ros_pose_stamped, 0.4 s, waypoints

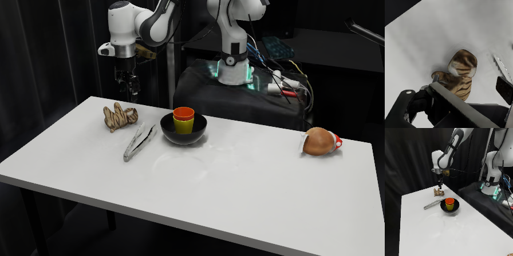R 442 -293 119, -1 0 -100, 53 85 0, 85. Camera 1596 388 756, -81 -29 -51, -35 94 1
pose: {position: {x: 0.4421, y: -0.2933, z: 0.1186}, orientation: {x: -0.277, y: -0.961, z: -0.001, w: 0.003}}
gripper: {position: 0.0846}

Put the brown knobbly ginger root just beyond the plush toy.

pose: {position: {x: 0.4434, y: -0.2952, z: 0.1137}, orientation: {x: -0.278, y: -0.961, z: -0.001, w: 0.002}}
gripper: {position: 0.0849}
